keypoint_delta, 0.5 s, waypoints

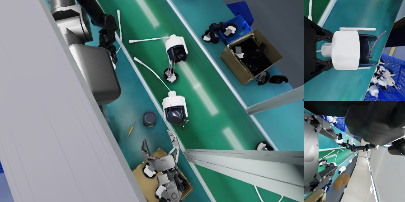R 12 764 57, -31 12 94, 91 -23 33, 103. L -294 1158 583, -12 98 -17, -81 1 59, 61. Camera 1206, 0 97 24, 100 0 0

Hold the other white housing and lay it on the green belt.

R500500500504499502496501499 L497499498532500476466500524
